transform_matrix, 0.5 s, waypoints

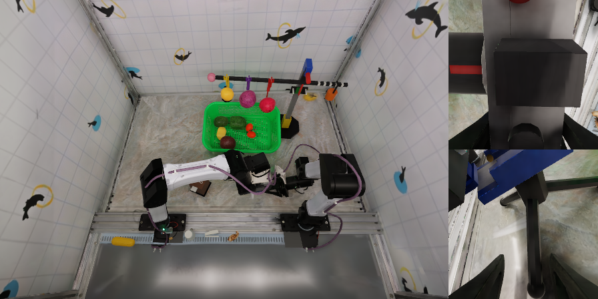R 151 -156 20, -3 90 -43, 92 -15 -37, 41. L 119 -62 127, 5 -22 -97, -98 -20 -1, 40. Camera -177 1 945, 50 4 -87, 1 -100 -4
right matrix: 0.397 0.918 -0.025 0.151 0.405 -0.151 0.902 -0.156 0.824 -0.368 -0.431 0.020; gripper: 0.041
left matrix: 0.189 -0.981 0.054 0.119 -0.957 -0.196 -0.216 -0.062 0.222 -0.011 -0.975 0.127; gripper: 0.040

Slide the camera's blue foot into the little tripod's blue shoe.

right matrix: 0.346 0.938 -0.015 0.160 0.433 -0.146 0.890 -0.156 0.832 -0.315 -0.456 0.019; gripper: 0.040
left matrix: 0.202 -0.977 0.068 0.125 -0.951 -0.213 -0.223 -0.059 0.232 -0.020 -0.972 0.132; gripper: 0.000
